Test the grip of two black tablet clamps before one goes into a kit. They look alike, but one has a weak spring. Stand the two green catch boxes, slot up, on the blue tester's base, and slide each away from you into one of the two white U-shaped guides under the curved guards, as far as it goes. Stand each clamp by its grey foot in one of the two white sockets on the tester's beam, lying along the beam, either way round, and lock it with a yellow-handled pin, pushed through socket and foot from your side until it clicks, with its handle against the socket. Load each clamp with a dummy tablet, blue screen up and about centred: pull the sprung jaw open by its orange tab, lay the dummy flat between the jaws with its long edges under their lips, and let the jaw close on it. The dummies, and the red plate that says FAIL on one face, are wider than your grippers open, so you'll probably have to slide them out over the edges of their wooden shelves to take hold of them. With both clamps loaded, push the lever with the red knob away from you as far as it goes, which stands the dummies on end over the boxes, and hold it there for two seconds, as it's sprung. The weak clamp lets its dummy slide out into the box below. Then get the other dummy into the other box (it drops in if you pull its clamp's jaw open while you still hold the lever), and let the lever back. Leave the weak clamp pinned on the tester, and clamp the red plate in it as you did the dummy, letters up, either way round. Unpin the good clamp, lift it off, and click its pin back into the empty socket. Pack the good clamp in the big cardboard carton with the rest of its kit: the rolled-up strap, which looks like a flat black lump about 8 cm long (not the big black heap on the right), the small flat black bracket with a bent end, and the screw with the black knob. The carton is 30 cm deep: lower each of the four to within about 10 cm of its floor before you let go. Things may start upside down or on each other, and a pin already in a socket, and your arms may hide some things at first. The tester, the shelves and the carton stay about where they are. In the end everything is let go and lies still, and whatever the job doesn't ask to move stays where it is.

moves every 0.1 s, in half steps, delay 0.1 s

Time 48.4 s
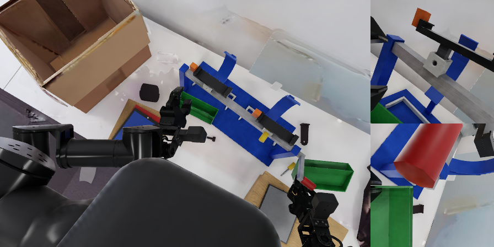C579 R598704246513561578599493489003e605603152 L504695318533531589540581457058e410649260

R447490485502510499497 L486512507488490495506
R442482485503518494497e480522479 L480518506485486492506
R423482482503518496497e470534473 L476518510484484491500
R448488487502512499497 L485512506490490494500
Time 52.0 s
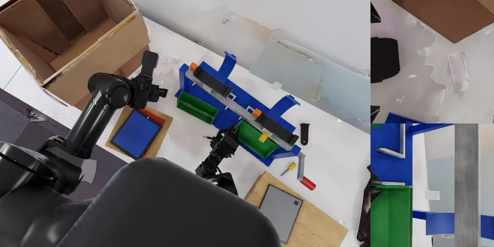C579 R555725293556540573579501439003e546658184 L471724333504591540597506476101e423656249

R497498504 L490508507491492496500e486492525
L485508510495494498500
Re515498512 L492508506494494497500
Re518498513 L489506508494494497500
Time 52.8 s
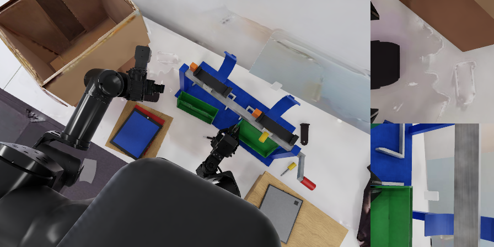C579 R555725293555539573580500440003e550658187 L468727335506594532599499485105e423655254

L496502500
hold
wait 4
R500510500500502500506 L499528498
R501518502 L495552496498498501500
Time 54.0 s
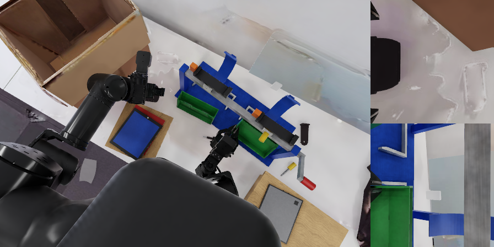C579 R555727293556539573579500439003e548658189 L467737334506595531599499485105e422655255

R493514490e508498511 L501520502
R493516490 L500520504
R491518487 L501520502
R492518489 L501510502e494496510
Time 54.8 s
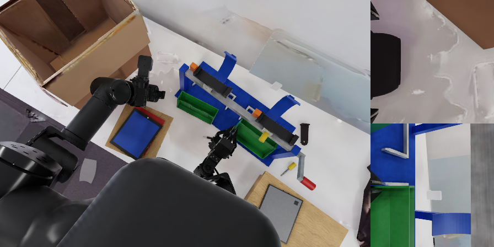C579 R553729292557537573579501439003e547658191 L467743333505595531599499485105e421654257

R493518490 L502498504
R494518489 L502498504
R494520489 L502498504
R497518490 L502498504
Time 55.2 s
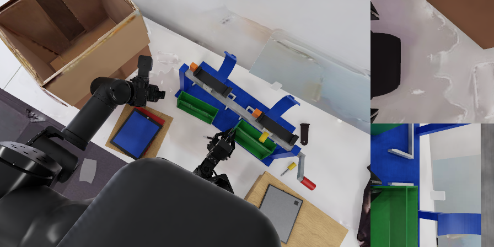C579 R552731291556537574579501439003e547658192 L467743334505595531599499485105e421654257

R497514490
R498512492
R498510492
R498510492
R498510492
R498510492
R498510492
R498510492
R499508494
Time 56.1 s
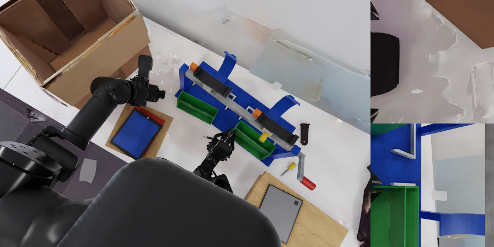C579 R552732290556538574579501439003e547658193 L467742334505595531599499485105e421654257

R499508494
R500508496
R500506496
R500506496
R501506497
R501506497
R501504497
R501504497
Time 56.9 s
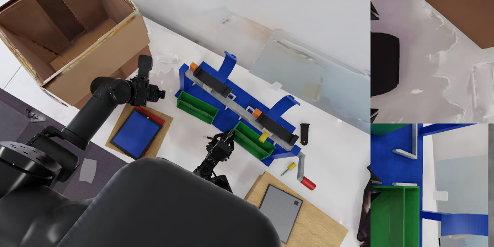C579 R551732290556538573579501439003e546658193 L467742334505595531599499485105e421654257

R501504497
R501504497
R501504497
R501504497
R501504497
R501504497
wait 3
R508502507502502499500 L500500500500500500495
R517502518504502498500 L500500500500500500495
R521500523 L500500500500500500492
R521496523503502496500 L500500500500500500492
R519494524 L500500500500500500492
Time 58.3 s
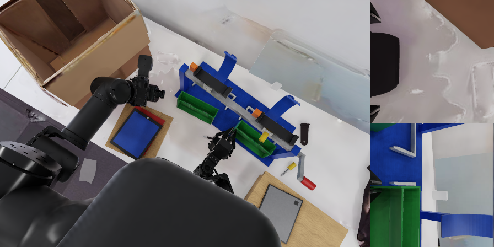C579 R554733292557537573579500439003e545657196 L467742334505595531599499485099e421654257

R518494525 L500500500500500500492
R520494530 L500500500500500500492
R524494533 L500500500500500500492
R526494536e509492534 L500500500500500500492
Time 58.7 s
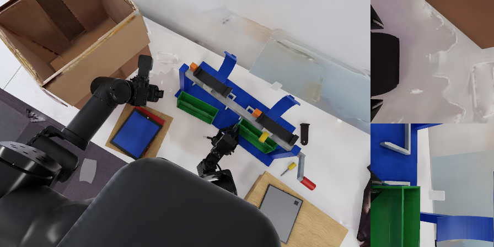C579 R557733297557537573579500439003e544657200 L467742334505595531599499485088e421654257

R528494535e508492536 L500500500500500500492
R520494530 L500500500500500500492
R517494523 L500500500500500500492
R516496521 L499500498500500500492e490496503
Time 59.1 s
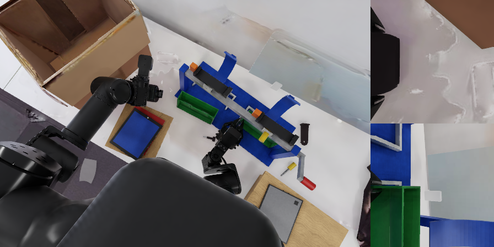C579 R561733302557537573579500438003e545656206 L467742334505595531599499485081e421654257

R515496519 L499500498500500500492e489496506
R515496519 L497502499500500500492
R508496511 L497502499500500500495
R506496511 L497502499500500500495
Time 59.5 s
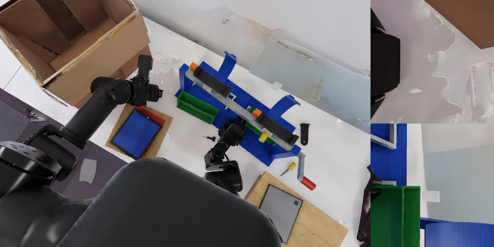C579 R564733305557537573579500438003e544655209 L467742334506595532599499486078e420653258

R507496512 L497502499500500500506
R507496514
R507496514
R506496511
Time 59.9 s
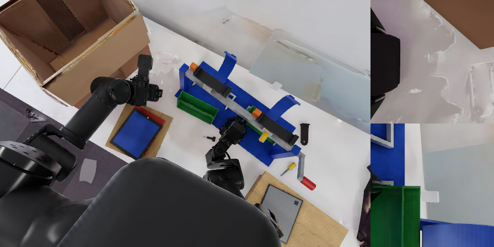C579 R565733306557537573579501438003e545654211 L467742334506595532599499486078e420653258

R504496507
R503496505
R503496505
R504496507
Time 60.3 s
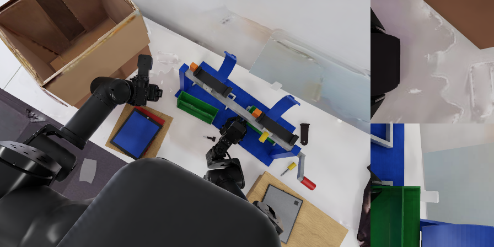C579 R565733306557537573579500438003e545653212 L467742334506595532599499486078e420653258

R504496507
R503496505
R503496505
R504496507
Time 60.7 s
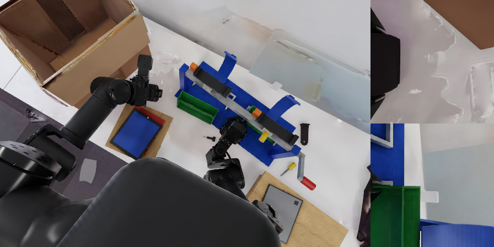C579 R565733306557537573579500438003e545653213 L467742334506595532599499486078e420653258

R504496507
R503496505e499502494
R503496505e499502494
R505496504
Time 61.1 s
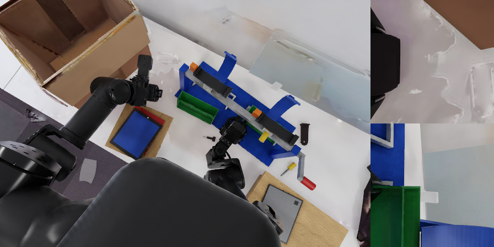C579 R565733306557537573579500439003e545653212 L467742334506595532599499486078e420653258

R503496505
R503496505
R503496505
R503496505
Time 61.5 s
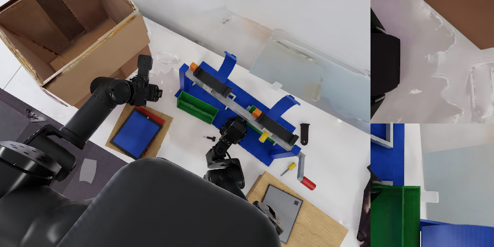C579 R565733306557537573579500438003e545654212 L467742334506595532599499486078e420653258

R503496505
R504496507502500499490 L500470500500500500490
R506496511 L500440500
R506496511 L504446507
R505496509 L503444510
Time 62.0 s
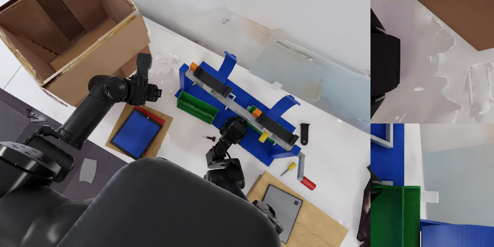C579 R565733306557537573579500439003e545653213 L467736333505595531599500485077e419653257

R505496509 L499434503
R505496509 L503420510
R505496509 L502448508
R505496509502500499527 L501450506
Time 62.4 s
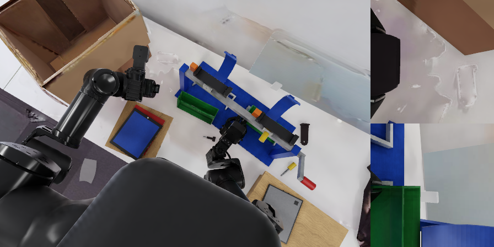C579 R565733307557537573579500439003e545653213 L466724334505595531599500485077e417653256

R505496509502500499527 L496436500
R504494507502500499521 L496422505
R501494506502500499506 L497448506
R487484489 L497448506e483492511
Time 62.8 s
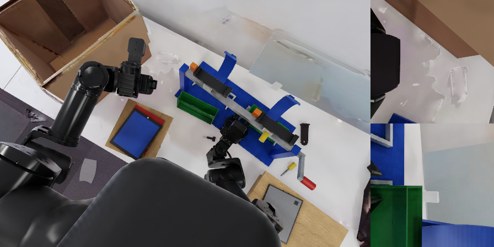C579 R565734307557537573579500439028e546653212 L464713333505595531599500485077e417653255

R473474471 L496434500e474488516
R461474460 L489424506
R469482476 L494450506
R477480474 L495448507e464478521
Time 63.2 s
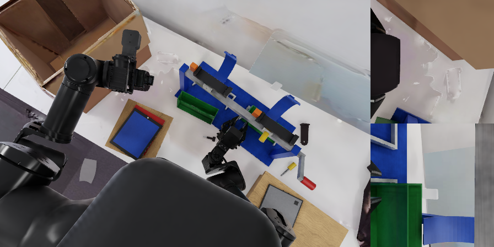C579 R561730300558537573578500438029e554654206 L463702332505595531599499486077e413651257

R478472462 L493432504e448468530
R474472451501498502500 L489424501
R481480469 L497454499
R506480469500496504500 L496452502e443452533
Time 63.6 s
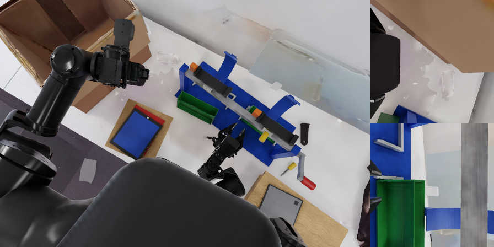C579 R558726292558537573578500438029e561654199 L461690332505595531599499486077e405645262

R528474458501496506500 L495436498e419424547
R542472446499498507500 L487424500
R521480466e537488458 L495454496
R523480470500498504500e531486456 L492454502e462444527
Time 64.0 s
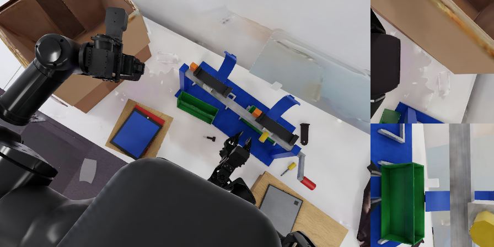C579 R563723283555541573579502439029e572651190 L459678332505595531599499486077e393634268

R533474460501498506500 L488438502e453426531
R551474451498500505500 L481426508502500504490
R530480471 L488452504
R528478472503498505500 L479458516503496501490e471440513
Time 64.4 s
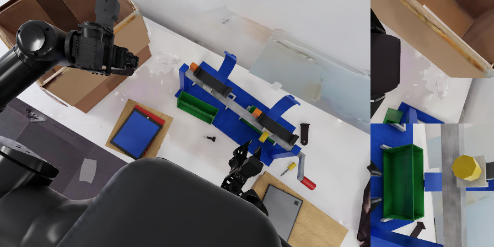C579 R571719274553544573580504440029e582646180 L456667333504595531599500486077e385620273

R533474460502496508500 L466452520502492499490e463426511
R547476448498498505500 L453446527503492501490
R527480470 L472466515
R525480471500498504500e522472464 L465480523501492502490e482458500
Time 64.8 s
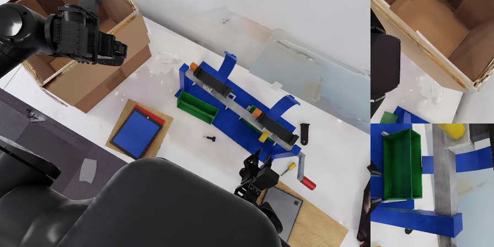C579 R577716266550547573580507441029e589640174 L450659336503595531600500491077e380611274

R533476460500498509500e529460453 L451484531501490502490e479452500
R549474447499500507500 L438482537502486504490
R530478471 L462488522498492501490
R531482472500498504506 L464494526500492500490e491474500
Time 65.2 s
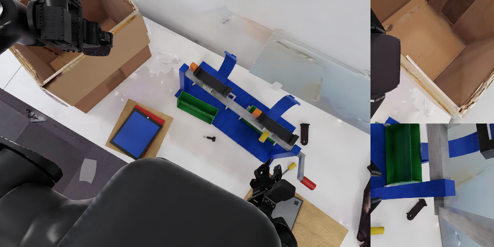C579 R584713258547550573581510442029e594632166 L440657342499595531600502498077e377605274

R540480465498496510506 L450496533501490502490e491468500
R556478452498498508500 L436496541500486504490
R532482472 L459496526499490503490
R535496481495498507500 L462494527500492500490
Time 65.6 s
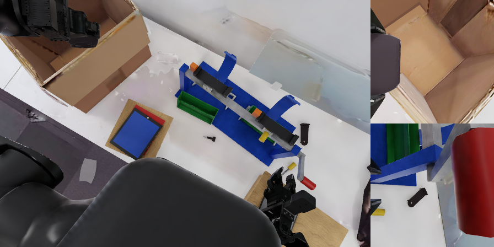C579 R593710250543554573581513443034e600622161 L430657348495595530600503506077e376601274

R548504484492496515500 L452496534500490500490
R570502479492496515500 L440496541501486502490e497472506
R544496493498498508500 L462494527501492502490e497472506
R540506511495498507500 L459496526501492502490
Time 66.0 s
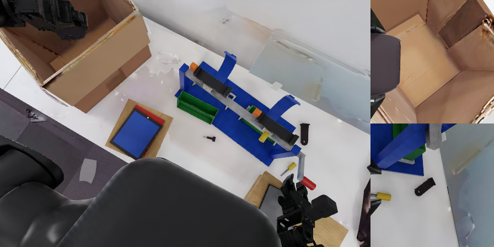C579 R602712245535562570581518443034e604614159 L420656354492595529599504513077e376598275

R543524520491496516500 L450498533500488500490
R564522527491498516500 L440494541499486503490
R543508522496498509500 L465494528501492502490
R533506523493500508500e503498505 L471518522500494500490
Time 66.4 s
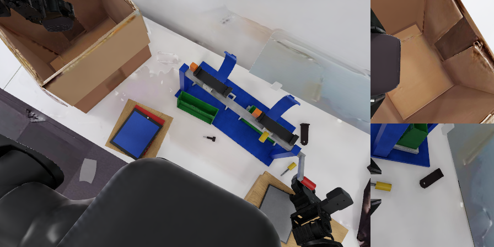C579 R610718246526571565579522443034e606611160 L410656360489595528598505521077e376594277

R526518523485500515500e503500510 L466540525498494501490
R531512529488500515500 L461544525496492502490
R523506526487500514500 L478554514
R518504525484502513500 L489566506496498502490
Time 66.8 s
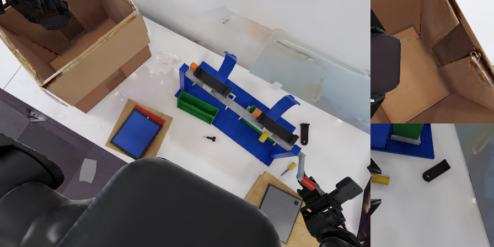C579 R615722248518581556577524441034e607611163 L404664366488596527597505525077e378590280

R514502527485502515500 L496574500
R512496523495500507500 L496544500
R509494522494500506500 L495546498496500502490
R501502515484502513500 L498558505497500499490
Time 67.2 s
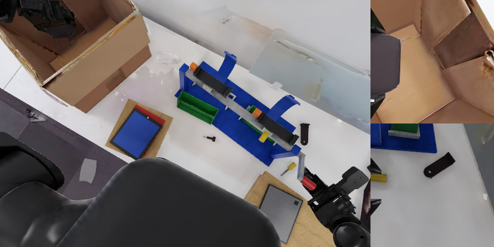C579 R617724250510588547574525437034e608611167 L403676366488596525597506525077e381586285

R506496524484502513500 L493572499
R510492524494502506500 L493548495495500503490
R506494520492502506500 L493548495
R498500513483502511500 L498560505497500499490
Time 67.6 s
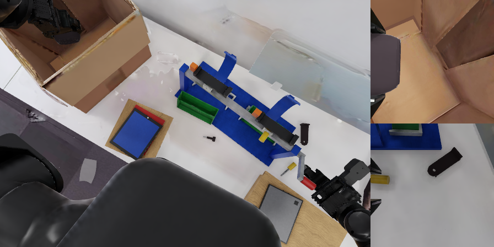C579 R616725251503593537570524433034e609612171 L402687367488596523597506525077e387582292

R501494524483502511500 L496574500496502500490
R505492522492502506500 L495546498
R506494520492502506500 L495546498496500502490
R499500512483502511500 L501560506
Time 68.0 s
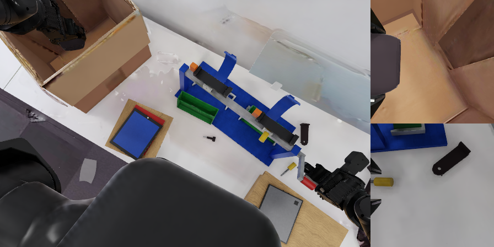C579 R615726253495596526567522430034e609615177 L401698368488597521597506525077e395583299

R500498521481502512500 L499574503496500500490
R503496519491502505500 L496548497
R504496516492502506500 L496540500
R500500509485502510500 L500542504
